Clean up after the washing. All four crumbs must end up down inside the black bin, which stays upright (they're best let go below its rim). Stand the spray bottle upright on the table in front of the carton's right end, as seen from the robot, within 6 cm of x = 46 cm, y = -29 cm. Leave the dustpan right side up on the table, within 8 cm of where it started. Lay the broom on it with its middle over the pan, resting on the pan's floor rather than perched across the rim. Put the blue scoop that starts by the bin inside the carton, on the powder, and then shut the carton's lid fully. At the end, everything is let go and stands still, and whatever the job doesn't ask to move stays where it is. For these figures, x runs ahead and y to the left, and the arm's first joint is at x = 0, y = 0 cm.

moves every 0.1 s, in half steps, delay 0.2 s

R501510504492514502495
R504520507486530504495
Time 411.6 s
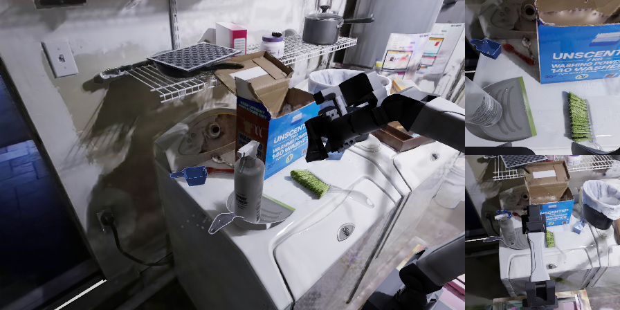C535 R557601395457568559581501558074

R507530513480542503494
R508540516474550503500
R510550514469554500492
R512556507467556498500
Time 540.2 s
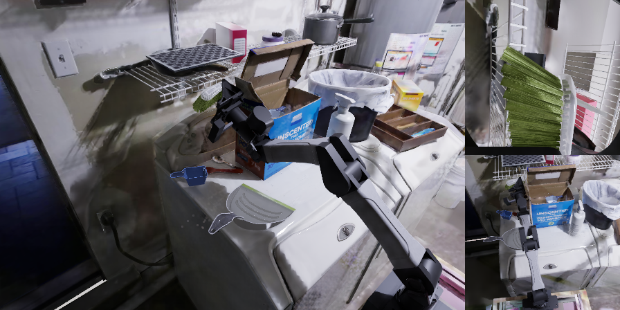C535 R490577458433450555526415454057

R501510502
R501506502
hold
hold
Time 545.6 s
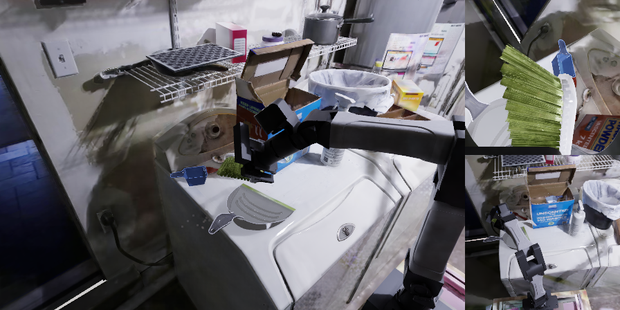C535 R515616394444574536499456590057

R556544485451524471490
R554544484457520468490
R549544483460518465490
R547548484463514460490
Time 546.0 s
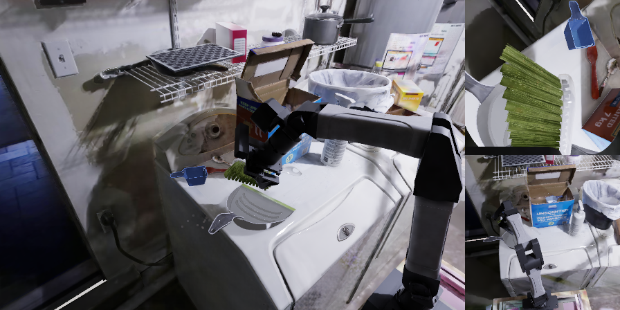C535 R522624395460588525506476597057

R544548485464512458490
R545554488468512455490
R547560490469512452490
R543536489478508464490
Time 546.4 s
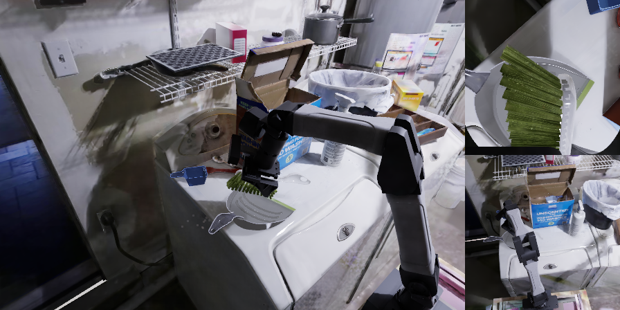C535 R525635395480597511508491599057

R537532492488506476490
R531522494496506486490
R521524503500506492490
R517530504500506494490
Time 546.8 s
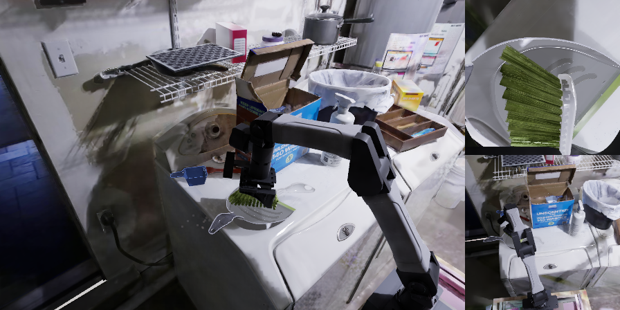C535 R529644392495600499509501600057

R509522510503504497490
R505522513506504498490
R504522514506504500490
R505524513506504500490
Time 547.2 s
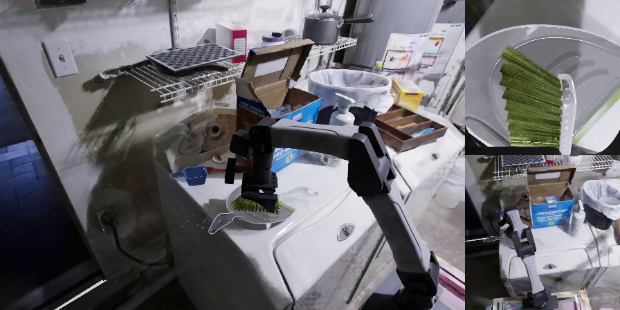C535 R530647392497600498510502600057

R504522514504504501490
R502518514506504500490
R502516514506504500490
R504516514504504501490
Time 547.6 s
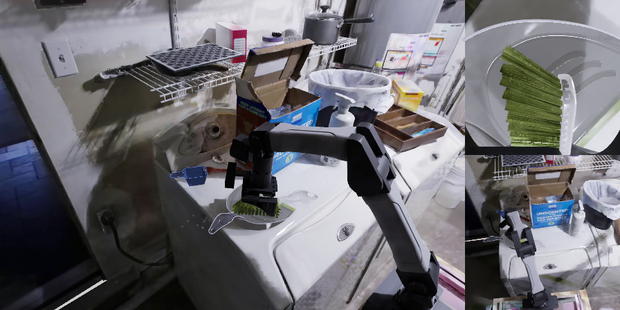C535 R530650392497600499510502600057

R507512511
R504510509
R504508509
R504506509
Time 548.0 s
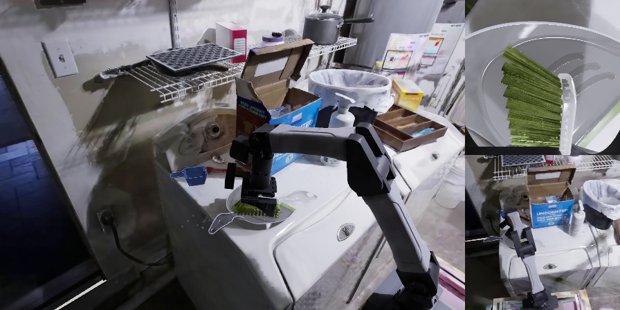C535 R530651392497600500510501600057

R504506509
R504506507
R503502505
hold
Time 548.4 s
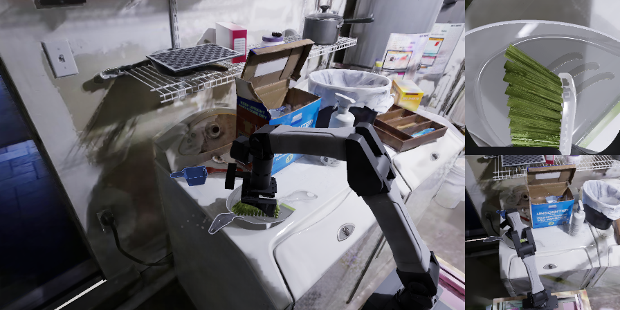C535 R530652393497600500511500599056

hold
R501500502502500499514
R502500501502500499513
R501500502502500499513
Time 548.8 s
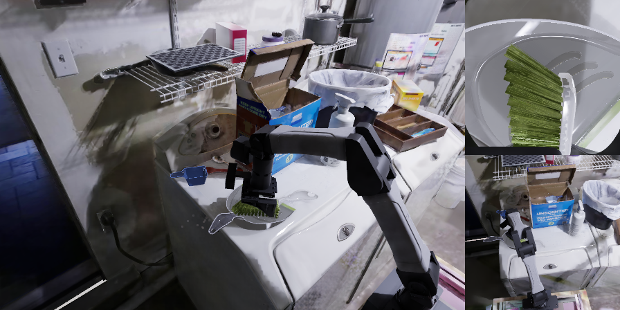C535 R531652393497600500512500599063

R501496502
R498490501
R498490499
R496492499
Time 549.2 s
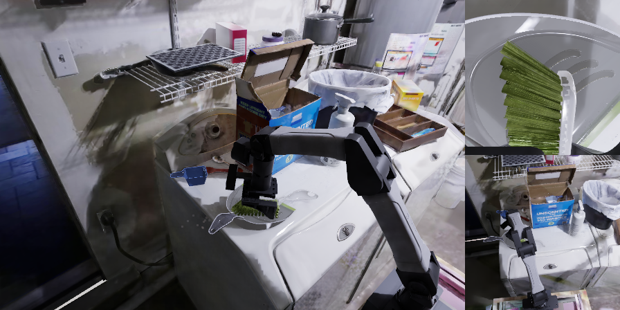C535 R531653393498600500512500599068

R496492499
R496492499
R496492499
R498492501
R498492501
R500494500
R501496498
R503498497
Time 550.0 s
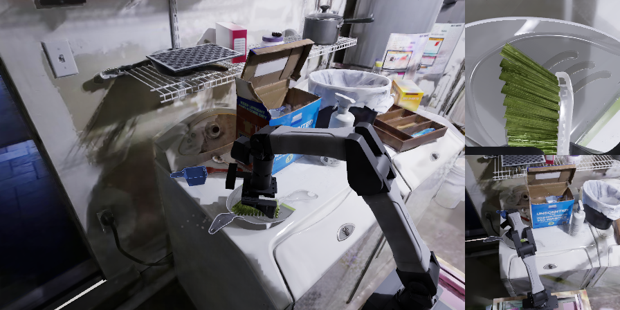C535 R530652394497600501512499599068

R505500497
R505500497
R503500497
hold
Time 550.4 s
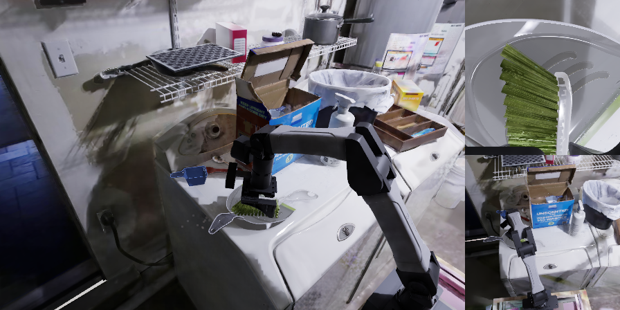C535 R531652394497600501512499599068

hold
R501462498
R501424498
R499388502507498504500
R497374505514494507500
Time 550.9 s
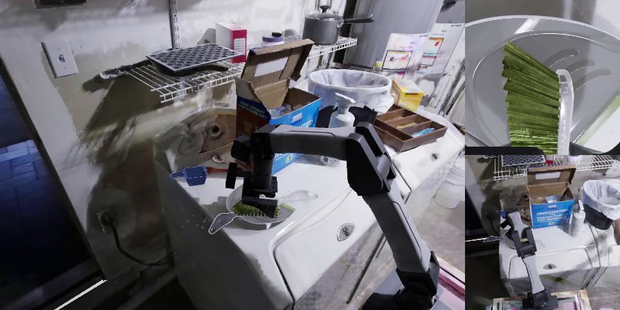C535 R531648394498600501512500599068

R504388501524492506489
R504394501534488510489
R499402502543484514487
R492414510548482517500
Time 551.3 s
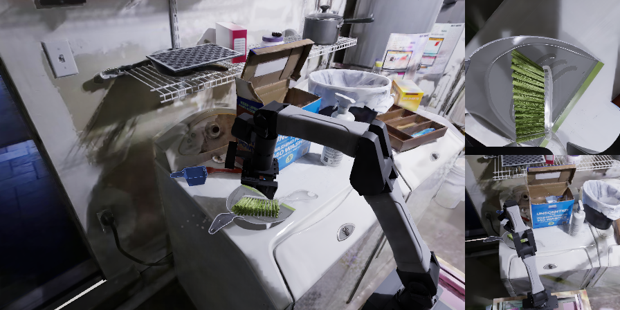C535 R529631396492599511511490599051

R483428521550480518487
R475436531553480519500
R468436537555480521487
R466430538556482525500
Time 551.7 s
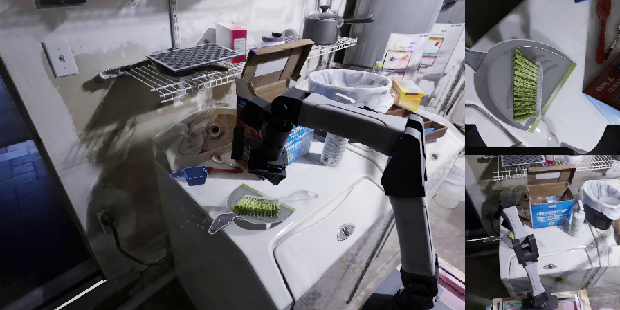C535 R530618395483593533504467594038

R464422538558482524488
R462418539560482526500
R459416542560482524488
R460416544561484521500
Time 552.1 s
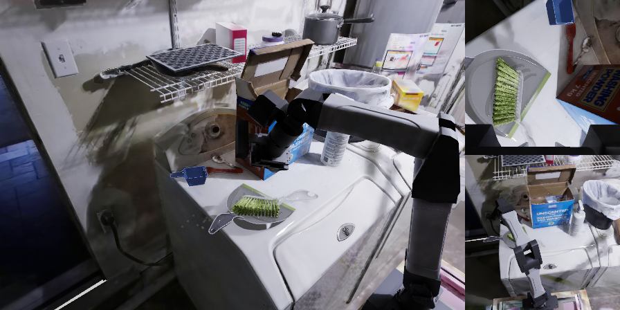C535 R528610398473582551501448585022

R458414546561486519490
R458412546562488517500
R456410546562490517492
R457406548564492515500
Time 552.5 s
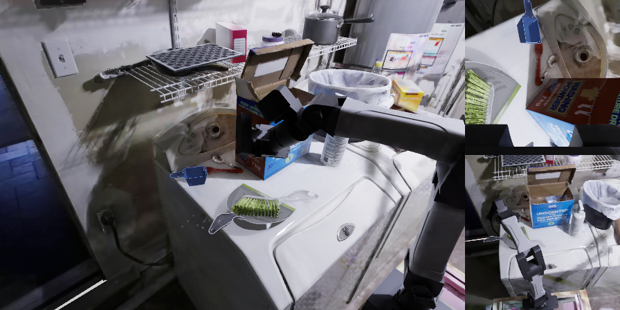C535 R524599404462561569500425566013

R457404550563496513495
R458402552565498512500
R456404555565500510500
R453412558564504506500
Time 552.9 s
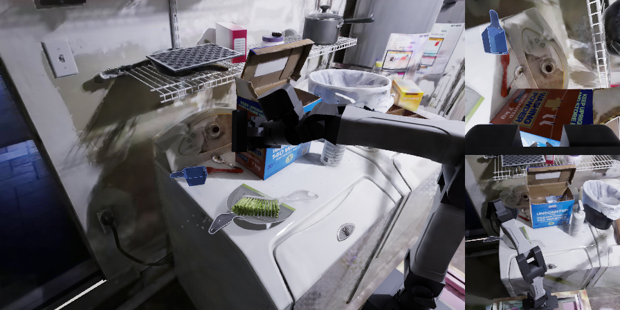C535 R518587411458538582503410543010

R448420561563506502500
R444434564562508499500
R442436571561510497500
R443422575562510500500
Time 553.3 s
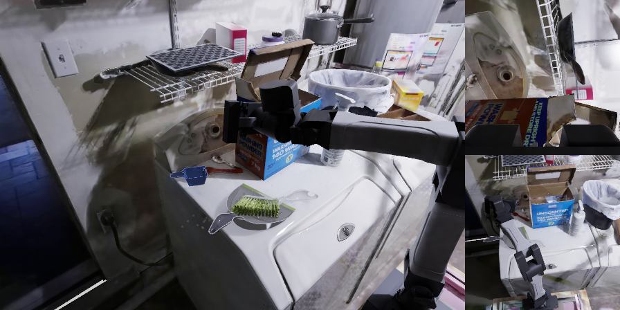C535 R512577418458516589506402520010

R448414580557506506500
R457414581550502510500
R468428566539500508500
R460446560531492507500
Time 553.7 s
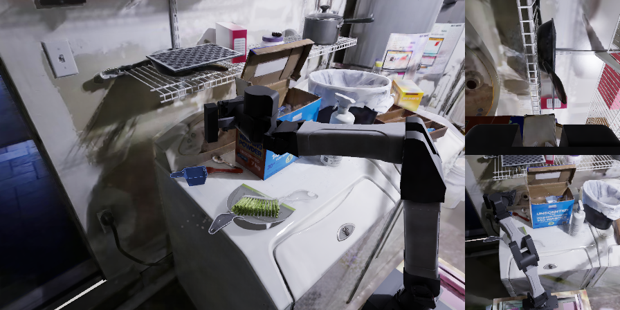C535 R504569431463492592505400494010

R452466554524488504500
R446482553519484501500
R456498538512486499500
R460506535510488497500
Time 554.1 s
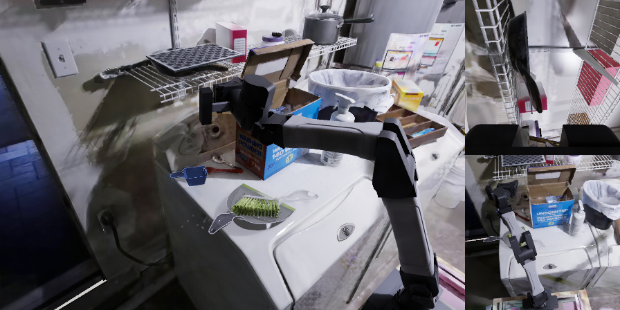C535 R500562438462482591510402484010

R462506530510488497500
R460504531510488497500
R464510530507490496500
R468514529507490494500
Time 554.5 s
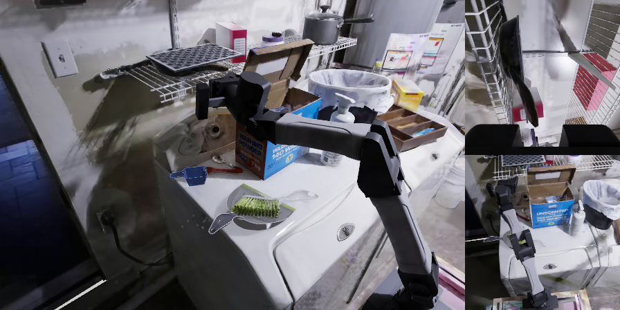C535 R498560442460478589513403481010

R468516527504490493500
R468520527504490491500
R468522527504492491500
R469526525504492491500
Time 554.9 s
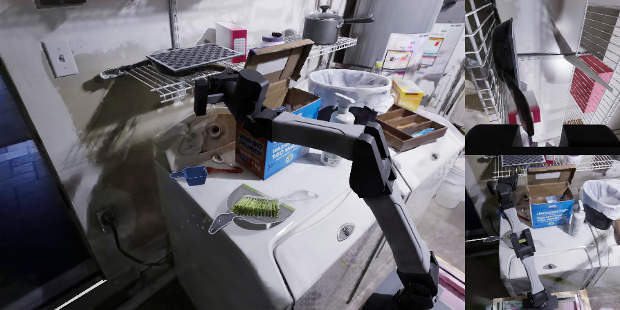C535 R496558445459475588515403479010

R470532520501492489500
R473532517501494489500
R475530515499494490500
R476528512501494489500
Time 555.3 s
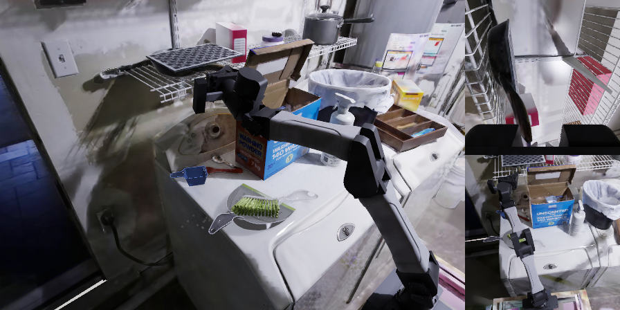C535 R495558447458474587515404478010

R478528512501494489500
R478528512501494489500
R480528511500496492500
R486520510500498494500
